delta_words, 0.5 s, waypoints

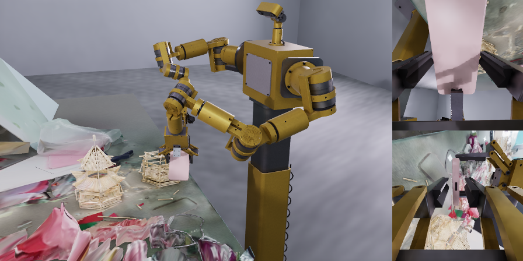R -63 655 1614, -3 62 -79, -2 -79 -61, 29. L -65 699 1562, 3 79 61, -100 0 5, 79. Camera 869, 0 34 94, 100 0 0

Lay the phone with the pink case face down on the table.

R right 21 up 92 away 108 tipaway 1 cw 10 tipright 13 open 19 L right 0 close 9
